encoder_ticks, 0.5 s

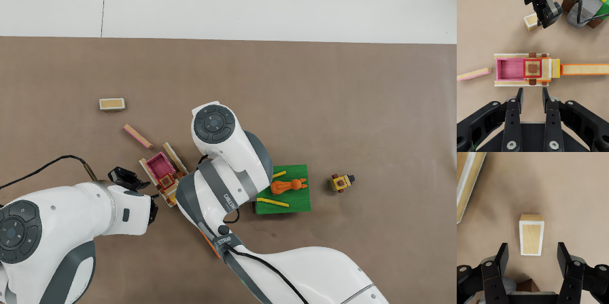R joints 44 34 -12 -86 6 119 -32, 568 7 56, 0 -1 -100, 91 -41 0, 61. L joints -28 -15 0 -136 -11 135 36, 461 169 177, 15 -22 -96, -82 -58 0, 33. Camera 452 1 864, 15 -2 -99, 0 -100 2
2553,2434,1917,1070,2114,3405,1680,61,1726,1875,2043,500,1928,3581,2460,33

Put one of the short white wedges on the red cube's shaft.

2556,2465,1918,1093,2123,3417,1693,61,1727,1881,2044,505,1928,3581,2460,33
